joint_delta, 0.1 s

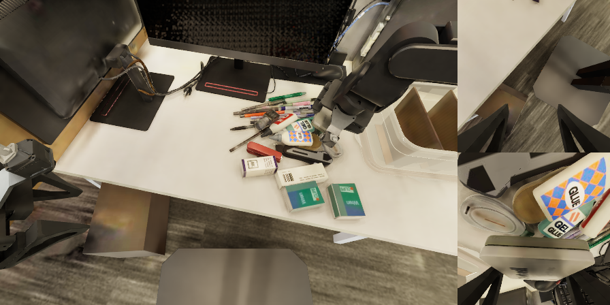R joints -80 44 99 -104 4 67 25, 548 -225 69, 35 -3 -94, 51 84 16, 69. L joints -37 -68 27 145 72 -19 -68, 292 243 171, 24 -43 -87, -87 -50 0, 56. Torso joints 100. Base. Camera 219 26 461, 50 0 -87, 0 -100 0

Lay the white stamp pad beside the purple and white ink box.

R500499490498444517553460 L500500500500500500500501 B500500500
